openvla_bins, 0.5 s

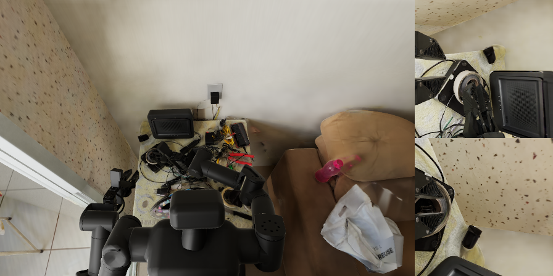R -288 86 1363, -75 -9 66, 47 -78 42, 23. L -364 171 1251, 14 -41 90, 99 15 -8, 26. Camera 1302, 0 -48 -87

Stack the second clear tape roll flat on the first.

145 122 105 127 129 128 57 128 128 128 128 128 128 63
